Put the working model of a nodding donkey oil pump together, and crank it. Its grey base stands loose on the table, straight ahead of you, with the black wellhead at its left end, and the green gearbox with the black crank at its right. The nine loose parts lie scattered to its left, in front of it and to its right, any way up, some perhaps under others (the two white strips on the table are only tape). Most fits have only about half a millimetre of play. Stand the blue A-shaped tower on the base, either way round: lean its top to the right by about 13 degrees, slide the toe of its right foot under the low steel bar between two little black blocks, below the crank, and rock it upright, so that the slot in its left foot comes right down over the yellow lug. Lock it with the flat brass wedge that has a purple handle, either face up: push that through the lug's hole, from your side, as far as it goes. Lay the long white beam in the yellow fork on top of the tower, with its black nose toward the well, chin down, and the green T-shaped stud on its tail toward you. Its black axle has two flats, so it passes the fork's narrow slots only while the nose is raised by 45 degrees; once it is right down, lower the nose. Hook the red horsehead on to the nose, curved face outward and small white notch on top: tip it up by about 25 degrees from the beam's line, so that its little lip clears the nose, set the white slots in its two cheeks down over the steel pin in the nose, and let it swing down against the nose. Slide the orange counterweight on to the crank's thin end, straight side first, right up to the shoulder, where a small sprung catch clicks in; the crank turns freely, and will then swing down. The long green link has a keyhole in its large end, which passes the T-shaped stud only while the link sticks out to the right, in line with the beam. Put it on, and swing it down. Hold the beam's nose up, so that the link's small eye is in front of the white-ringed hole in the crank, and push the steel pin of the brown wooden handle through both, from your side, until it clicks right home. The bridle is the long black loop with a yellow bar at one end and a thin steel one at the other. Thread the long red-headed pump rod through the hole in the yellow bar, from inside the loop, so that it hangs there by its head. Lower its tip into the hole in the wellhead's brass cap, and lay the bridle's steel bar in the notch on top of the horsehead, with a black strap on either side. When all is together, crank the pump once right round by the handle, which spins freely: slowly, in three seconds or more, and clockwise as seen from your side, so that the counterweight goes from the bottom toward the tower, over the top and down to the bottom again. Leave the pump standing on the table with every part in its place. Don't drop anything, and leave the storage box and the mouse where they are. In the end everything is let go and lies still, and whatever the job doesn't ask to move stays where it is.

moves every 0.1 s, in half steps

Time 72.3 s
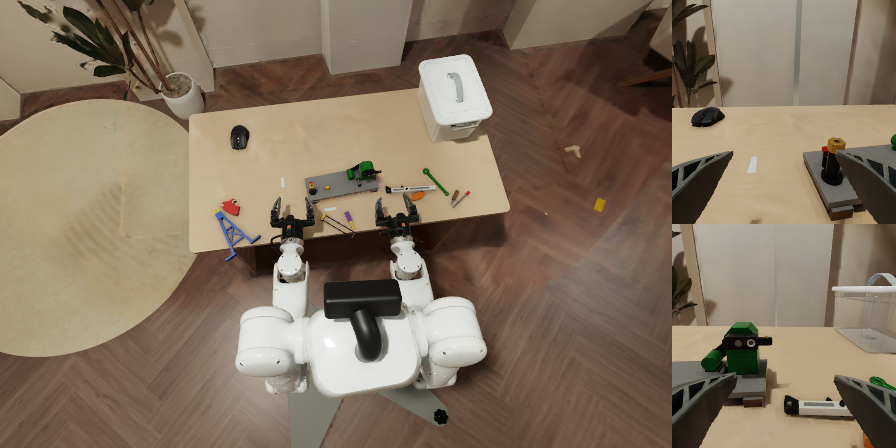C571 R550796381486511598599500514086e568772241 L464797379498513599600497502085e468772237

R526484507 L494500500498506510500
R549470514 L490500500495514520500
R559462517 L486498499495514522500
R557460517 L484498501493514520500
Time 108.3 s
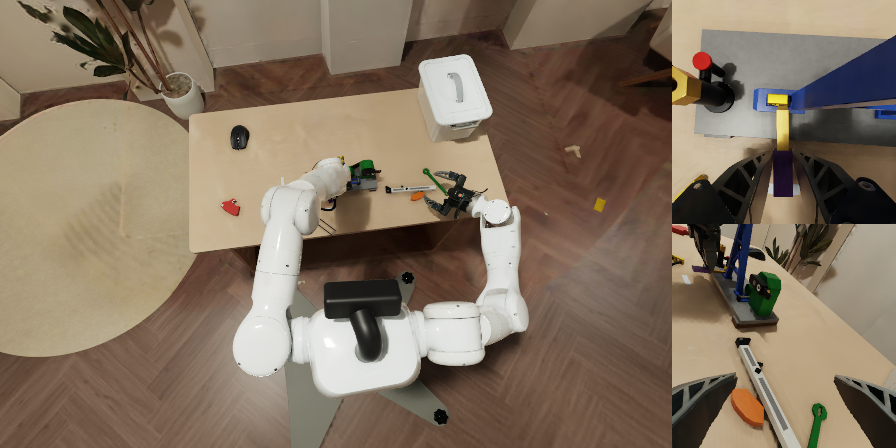C571 R582793390430542558544461581086e613753276 L495811388496598521598500519016e477691325

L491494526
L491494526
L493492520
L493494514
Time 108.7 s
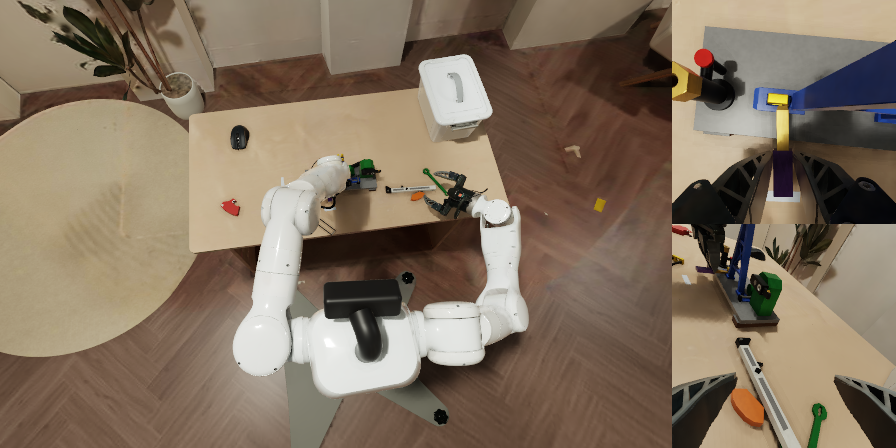C571 R582793390430542558544461581086e613753276 L495811390496598521598500519016e477692325

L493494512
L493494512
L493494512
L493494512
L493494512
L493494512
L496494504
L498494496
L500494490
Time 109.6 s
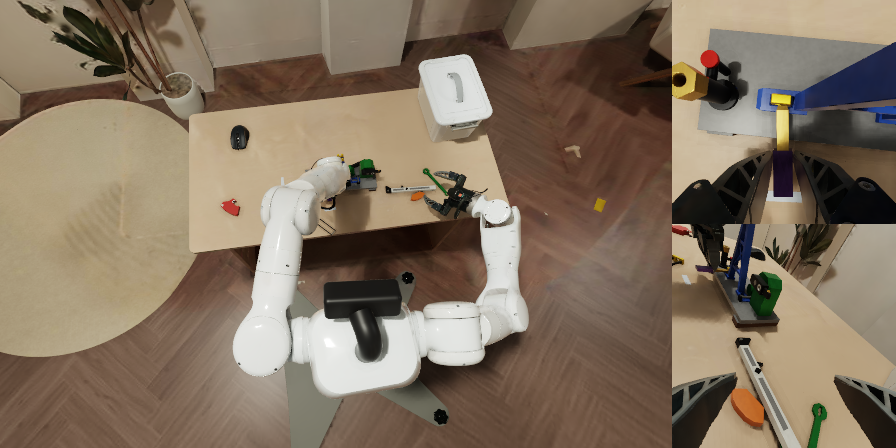C571 R582793390430542558544461581086e613753276 L495811389495597522598500519016e477691325

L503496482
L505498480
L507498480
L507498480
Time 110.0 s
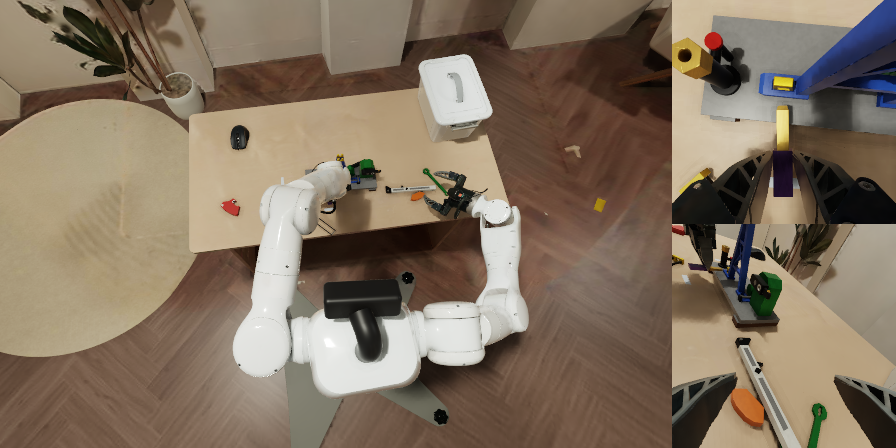C571 R582793390430542558544461581086e613753276 L495810386495597523598501519016e477688325

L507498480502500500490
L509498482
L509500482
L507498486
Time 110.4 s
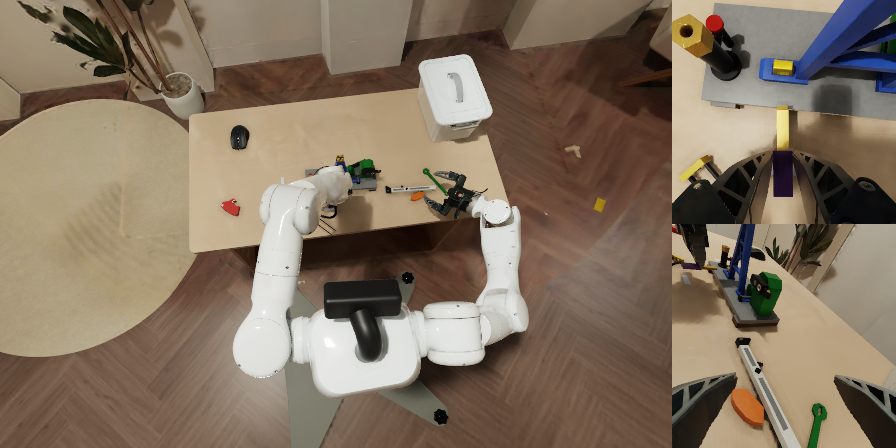C571 R582793390430542558544461581086e613753276 L495810382494597524598501519016e478686324

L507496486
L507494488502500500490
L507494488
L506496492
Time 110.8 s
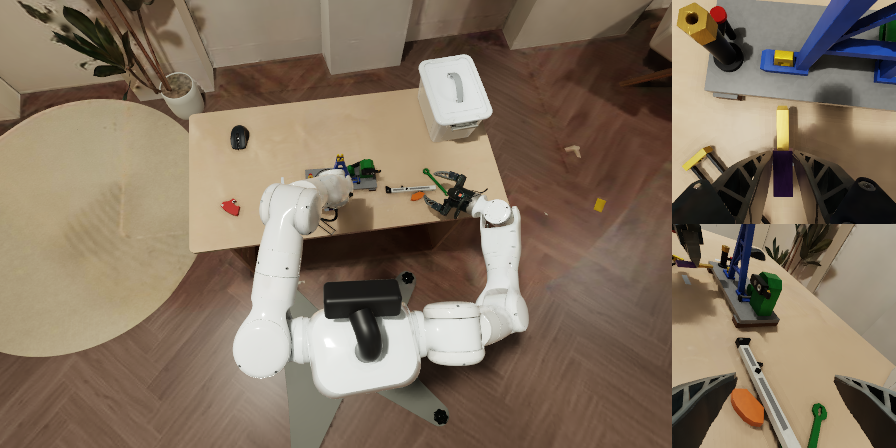C571 R582793390430542558544461581086e613753276 L496810380494597524598501520016e478684323

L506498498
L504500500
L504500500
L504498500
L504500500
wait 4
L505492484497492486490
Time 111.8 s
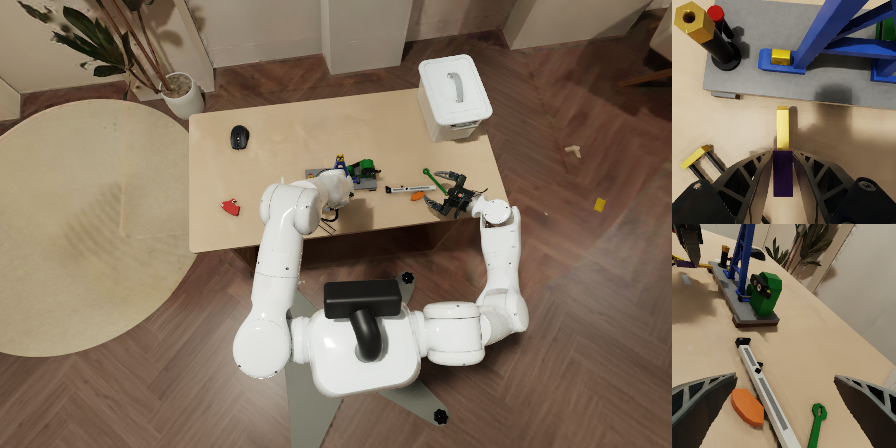C571 R582793390430542558544461581086e613753276 L496810380494597524598501519016e478684323

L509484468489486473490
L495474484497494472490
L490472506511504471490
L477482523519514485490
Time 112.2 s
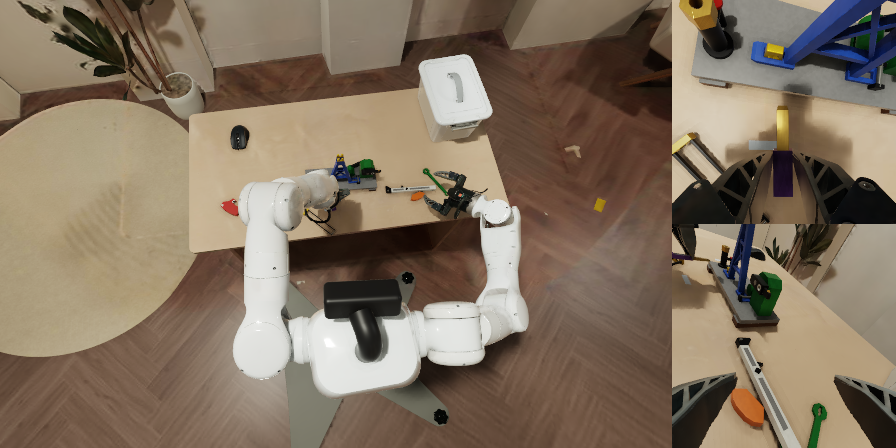C571 R582793390430542558544461581086e613753276 L498805379515595526596479520016e469678323

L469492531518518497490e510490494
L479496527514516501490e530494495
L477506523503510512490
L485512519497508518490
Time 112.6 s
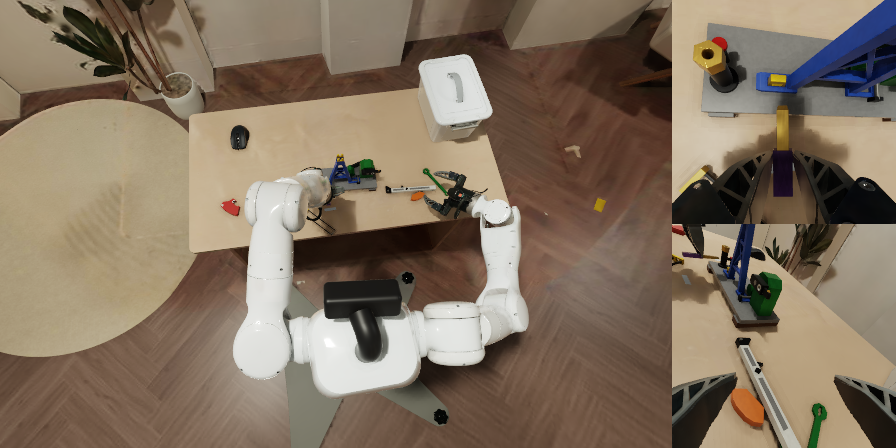C571 R582793390430542558544461581086e613753276 L494805383517594531597479510016e471678322

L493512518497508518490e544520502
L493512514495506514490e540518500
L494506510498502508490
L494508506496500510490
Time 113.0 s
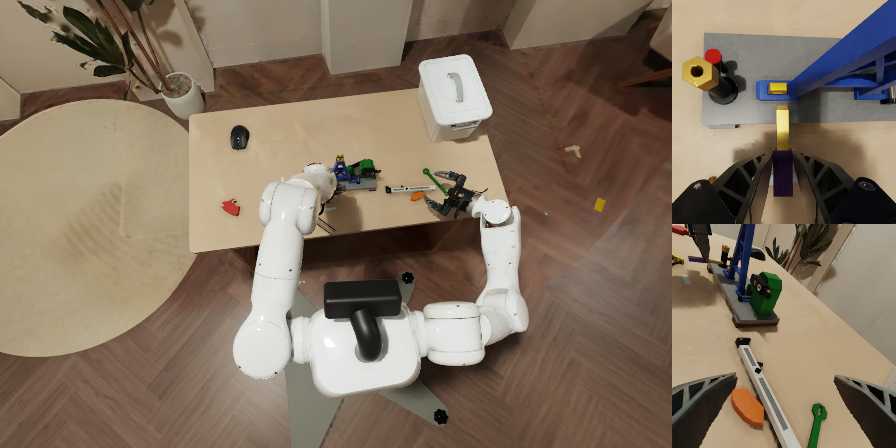C571 R582793390430542558544461581086e613753276 L494807386510595528599488506015e478681322

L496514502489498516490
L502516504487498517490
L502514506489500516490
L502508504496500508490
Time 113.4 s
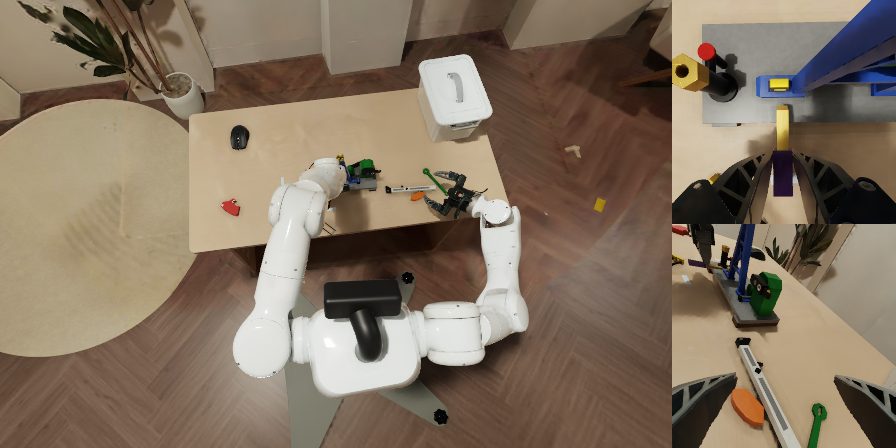C571 R582793390430542558544461581086e613753276 L494809386498598520600500508015e482687323

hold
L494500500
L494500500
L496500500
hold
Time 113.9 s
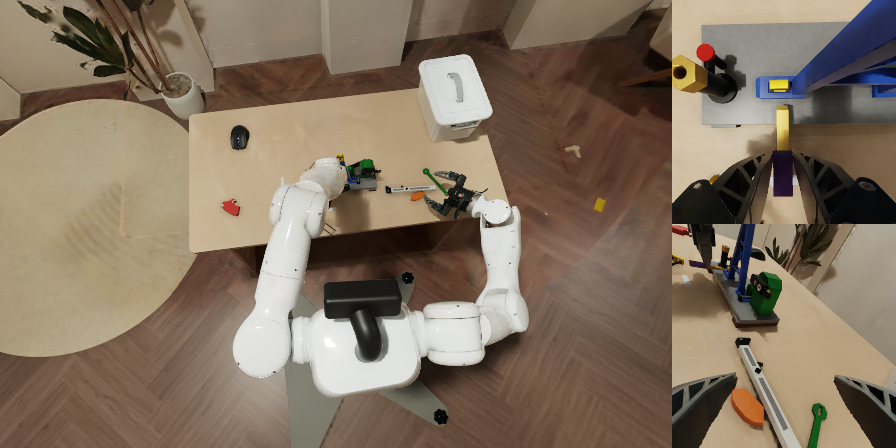C571 R582793390430542558544461581086e613753276 L494809386498598520600501508015e482687323

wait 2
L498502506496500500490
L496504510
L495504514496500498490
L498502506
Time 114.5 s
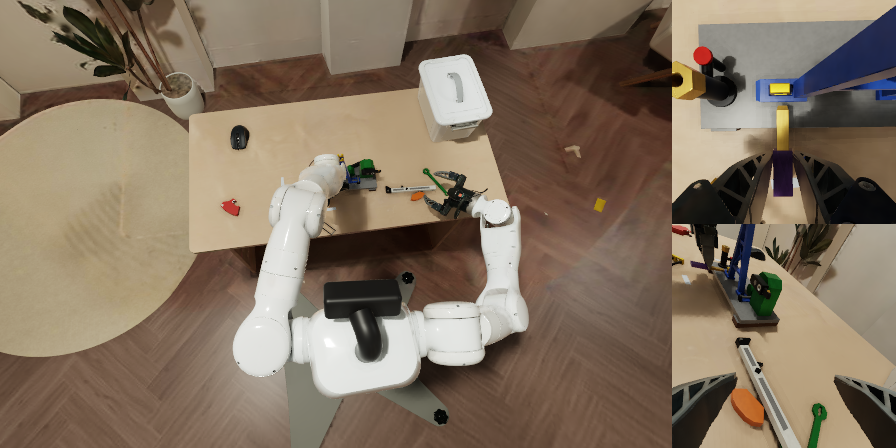C571 R582793390430542558544461581086e613753276 L493810387498599517600500507015e481689324

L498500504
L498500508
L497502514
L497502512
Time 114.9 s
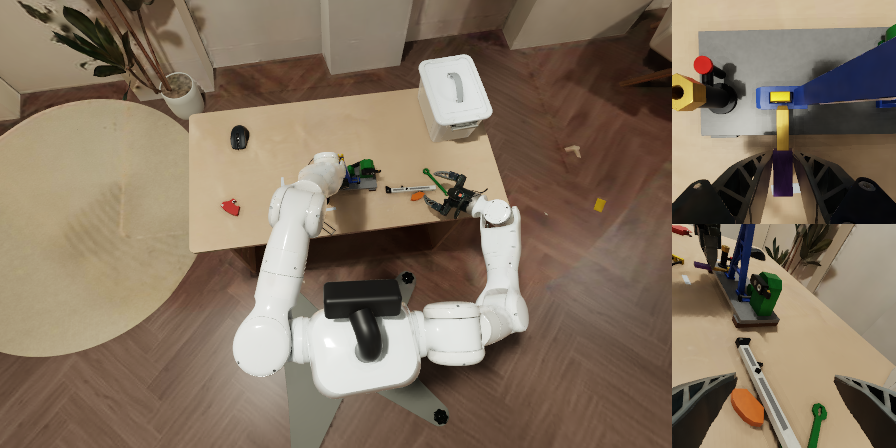C571 R582793390430542558544461581086e613753276 L493810389499599517600500507015e481691324

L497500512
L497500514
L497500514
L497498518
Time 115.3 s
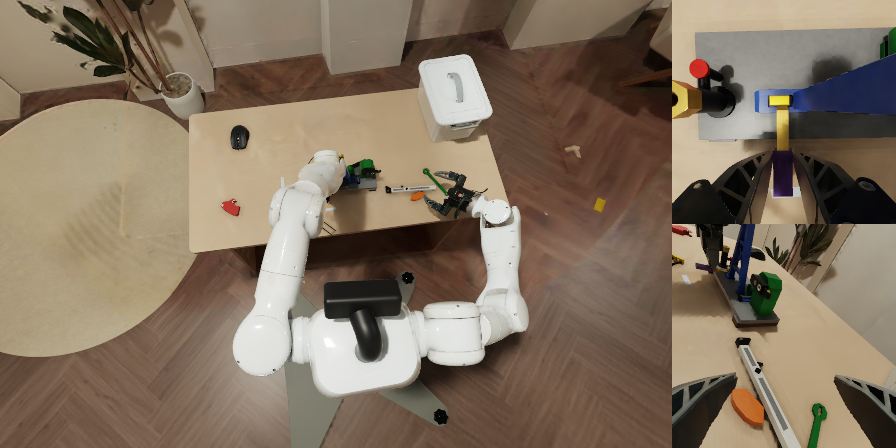C571 R582793390430542558544461581086e613753276 L493811390499599515600500507016e481693325

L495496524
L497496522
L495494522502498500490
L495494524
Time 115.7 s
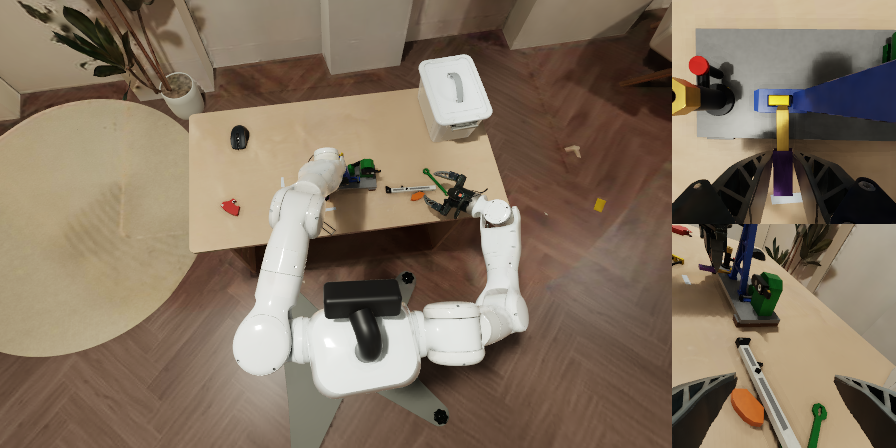C571 R582793390430542558544461581086e613753276 L493811391499599514600500507016e480695325

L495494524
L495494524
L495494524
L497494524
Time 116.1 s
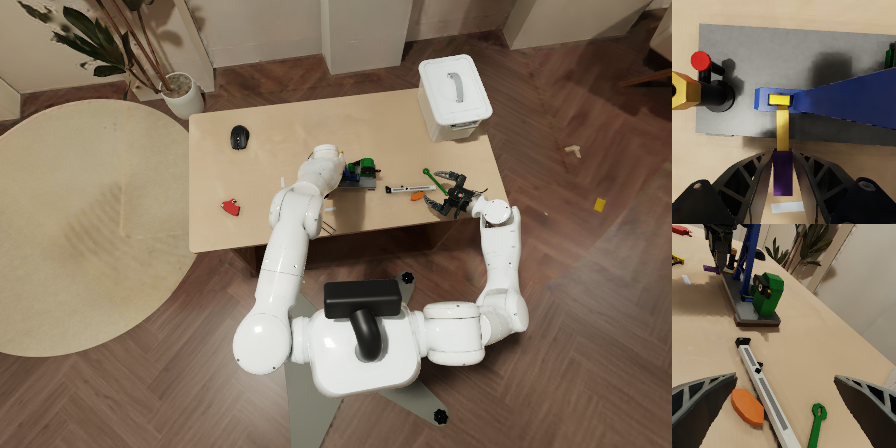C571 R582793390430542558544461581086e613753276 L493811394498599514600500507016e480698325

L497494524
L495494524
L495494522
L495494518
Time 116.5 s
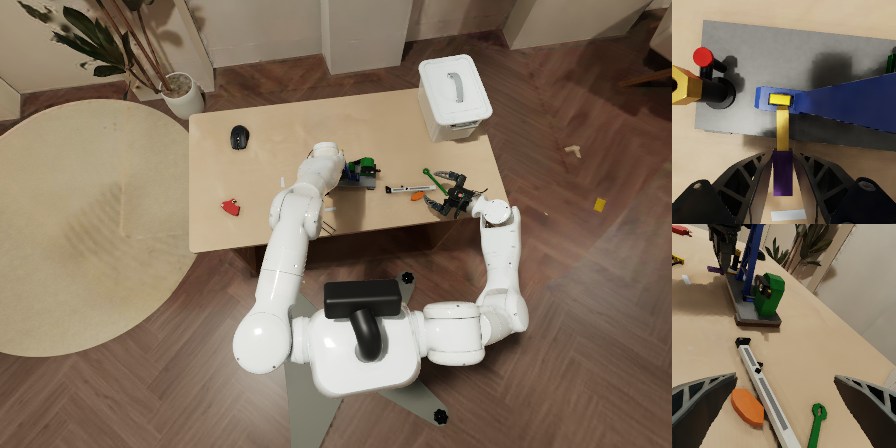C571 R582793390430542558544461581086e613753276 L493811396499599514600500507016e480700326

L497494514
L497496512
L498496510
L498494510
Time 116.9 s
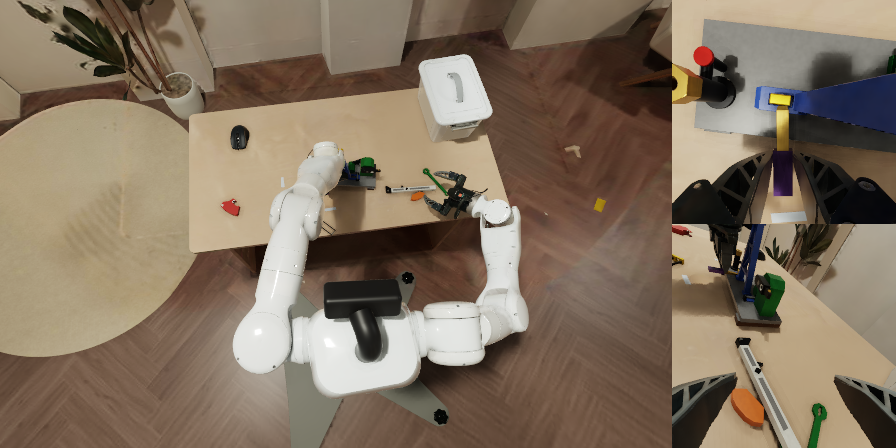C571 R582793390430542558544461581086e613753276 L493811396498599514600500508016e480700326

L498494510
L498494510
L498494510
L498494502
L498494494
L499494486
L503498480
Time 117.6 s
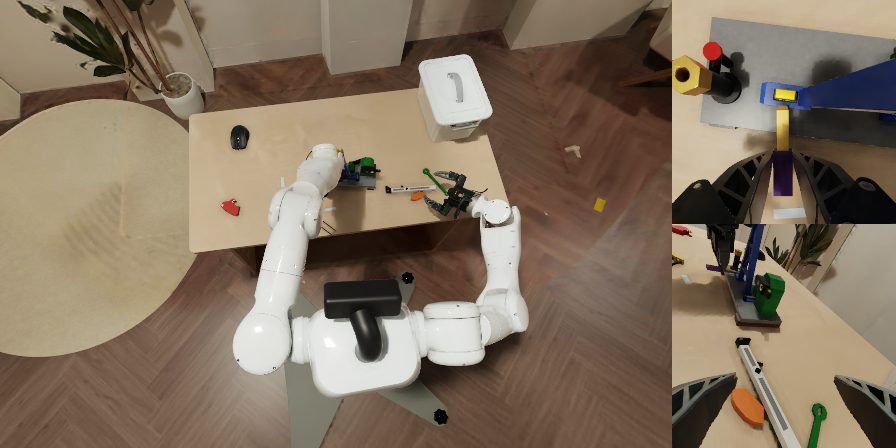C571 R582793390430542558544461581086e613753276 L492810395498599516600500509016e480697325

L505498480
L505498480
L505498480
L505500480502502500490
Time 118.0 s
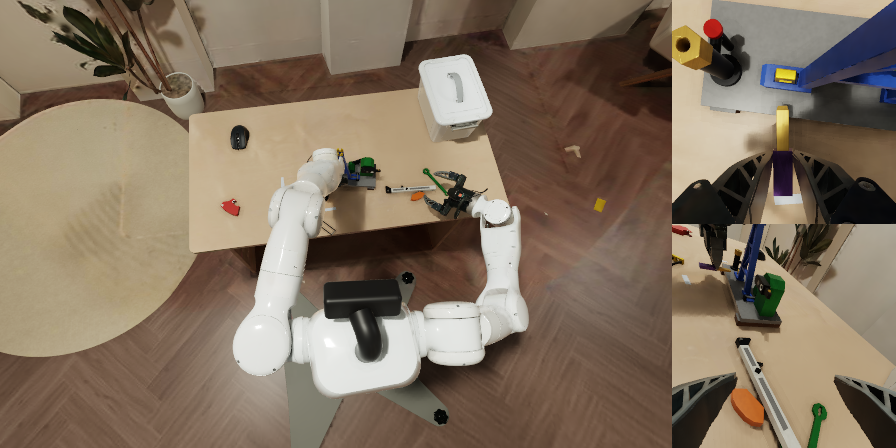C571 R582793390430542558544461581086e613753276 L492810391498599516600500508016e480693325

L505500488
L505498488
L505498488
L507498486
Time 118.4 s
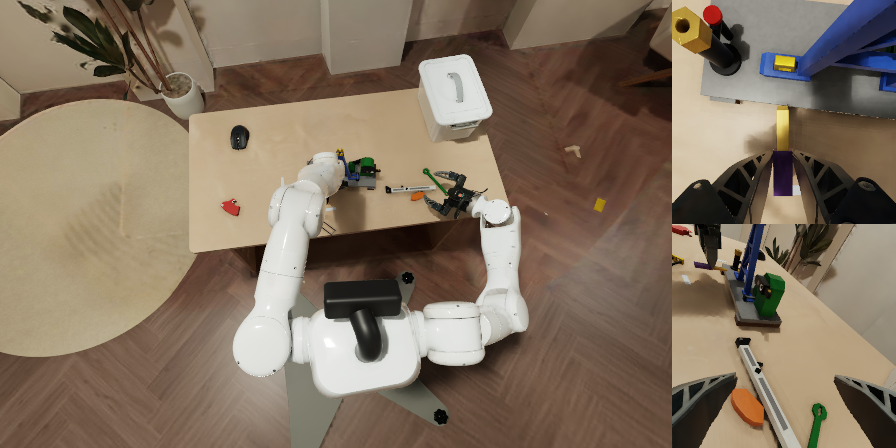C571 R582793390430542558544461581086e613753276 L492810389498599517600501508016e481690324

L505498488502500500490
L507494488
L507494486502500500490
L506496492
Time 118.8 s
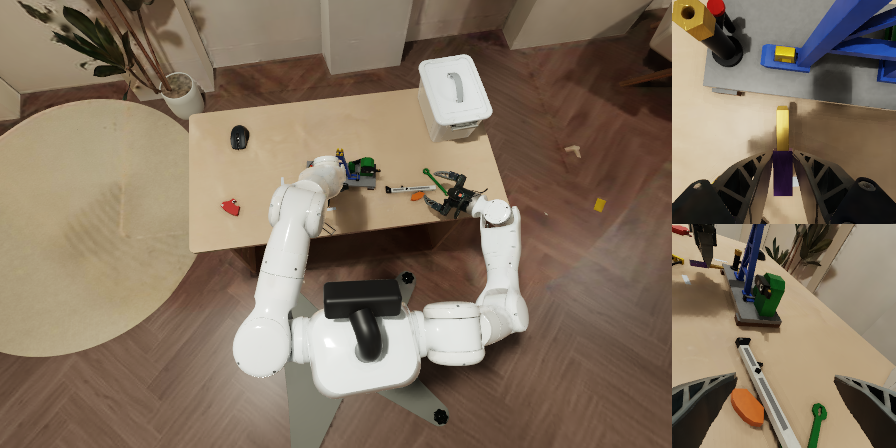C571 R582793390430542558544461581086e613753276 L493809387497598518600501508016e481688324

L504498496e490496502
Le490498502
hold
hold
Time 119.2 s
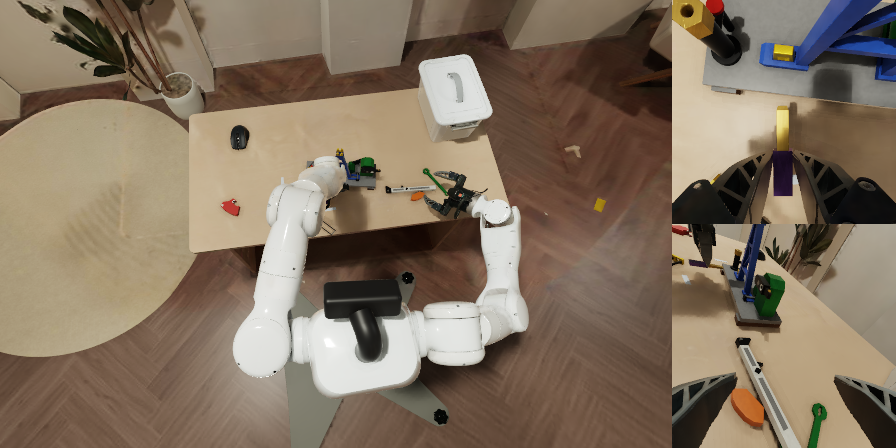C571 R582793390430542558544461581086e613753276 L493809386497598519600501508016e480687324

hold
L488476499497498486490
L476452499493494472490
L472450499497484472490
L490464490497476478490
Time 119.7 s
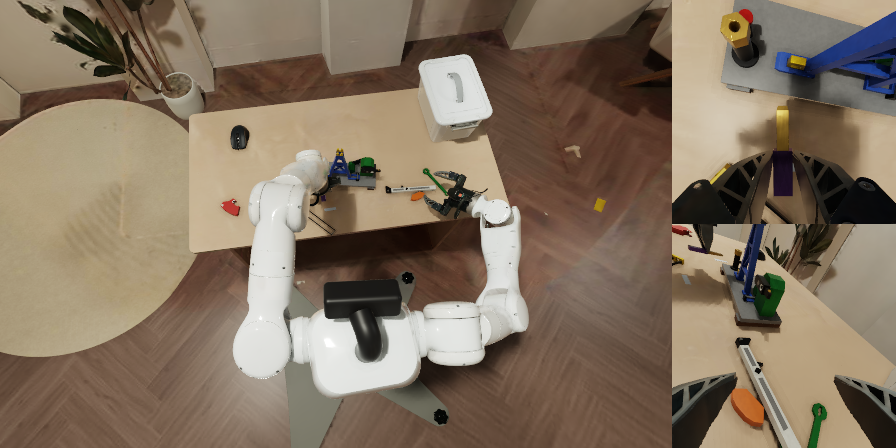C571 R582793390430542558544461581086e613753276 L490802385513598516598485516016e472681323

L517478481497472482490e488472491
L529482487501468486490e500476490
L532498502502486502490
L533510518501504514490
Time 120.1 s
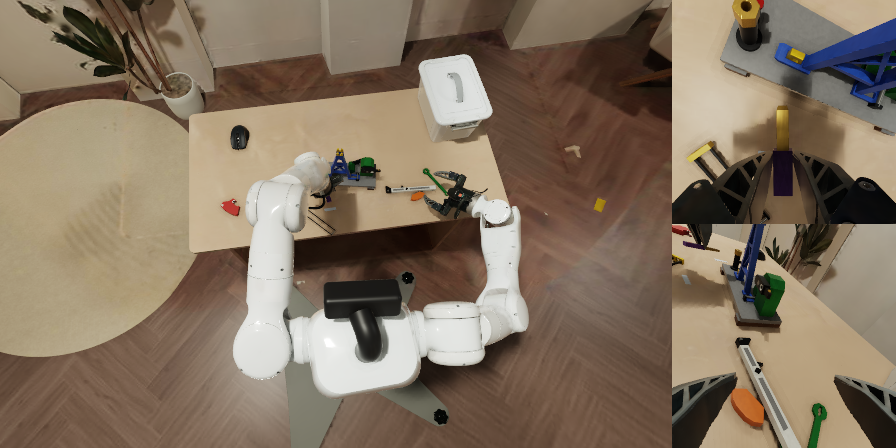C571 R582793390430542558544461581086e613753276 L495800384514597518593481530016e473678322

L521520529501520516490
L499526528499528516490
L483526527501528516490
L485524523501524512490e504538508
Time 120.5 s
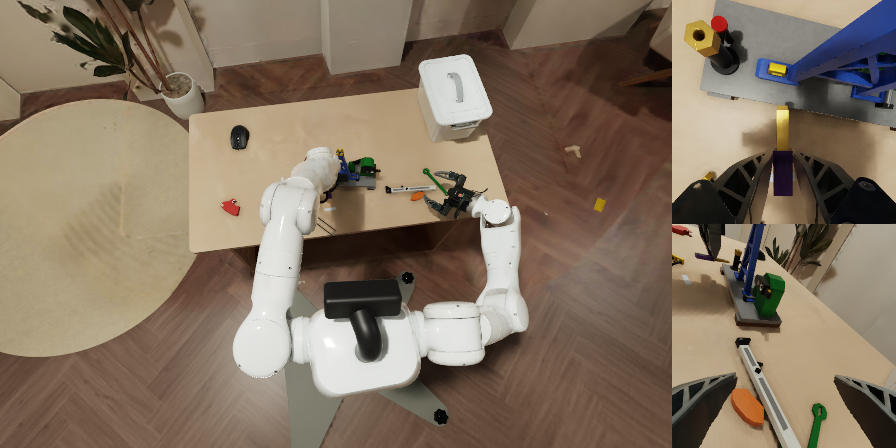C571 R582793390430542558544461581086e613753276 L495804389507598517598490514016e477685324

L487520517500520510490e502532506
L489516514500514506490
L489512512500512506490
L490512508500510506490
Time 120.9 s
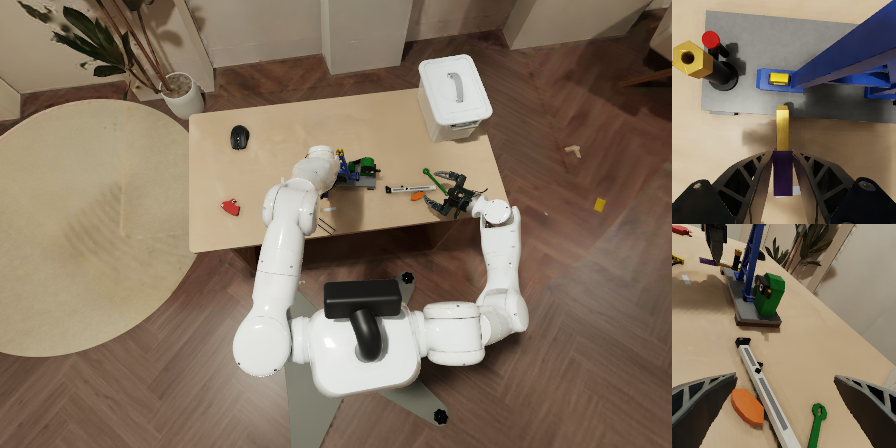C571 R582793390430542558544461581086e613753276 L492807392503599516600496502016e478691325

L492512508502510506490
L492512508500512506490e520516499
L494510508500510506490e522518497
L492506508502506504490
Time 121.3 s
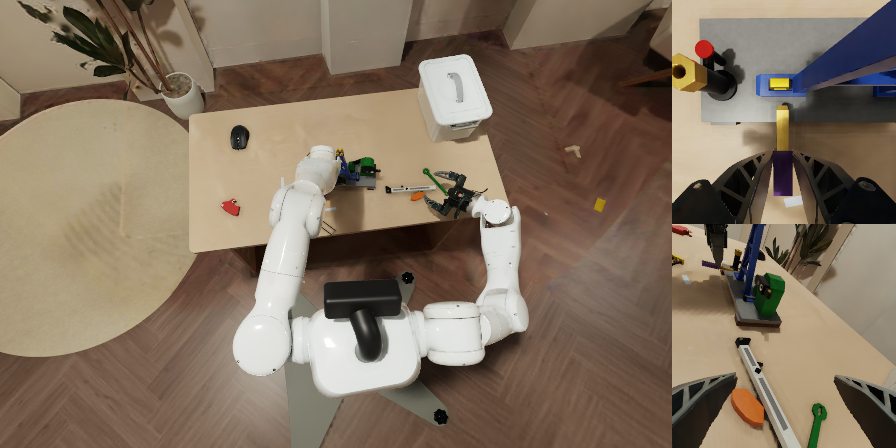C571 R582793390430542558544461581086e613753276 L491809393501599516600500495016e481694325

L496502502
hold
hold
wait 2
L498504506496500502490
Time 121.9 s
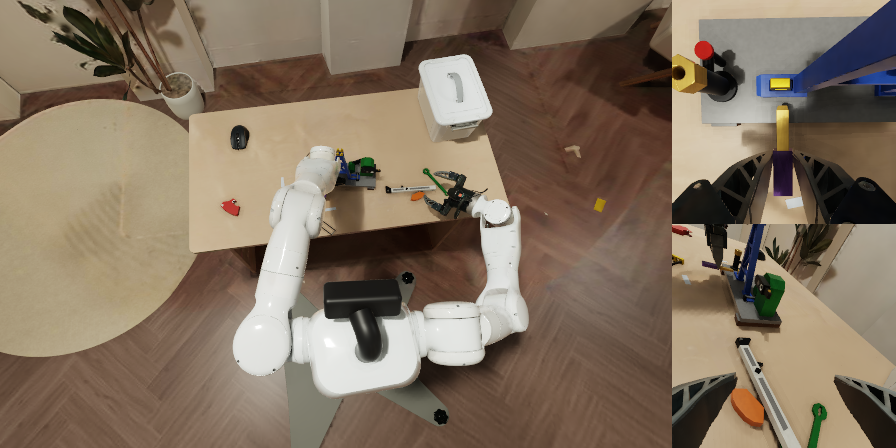C571 R582793390430542558544461581086e613753276 L491810393501599515600500494015e481694325

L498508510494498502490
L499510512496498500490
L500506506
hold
